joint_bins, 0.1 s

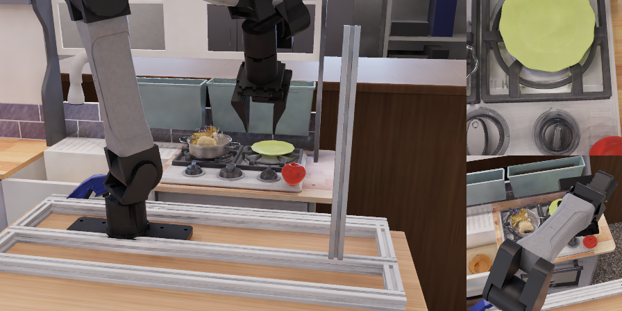R joints -45 81 66 -53 -20 -39, 225 -181 120, 48 0 -88, -3 -100 -2, 48. Camera -677 -299 379, 93 17 -33, 18 -98 0

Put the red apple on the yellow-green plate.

113 132 131 124 123 114 168
